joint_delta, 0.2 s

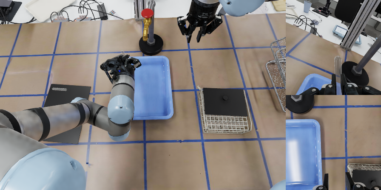R joints 95 -73 75 -94 -90 5, 610 -185 303, 0 0 -100, 0 -100 0, 30. L joints -114 -124 -117 34 112 -35, 627 64 170, 90 1 -43, 19 -91 37, 11. Camera 176 -17 806, 41 2 -91, -2 -100 -3

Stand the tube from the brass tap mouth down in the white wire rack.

R500501499500500500501 L443397628546564573490
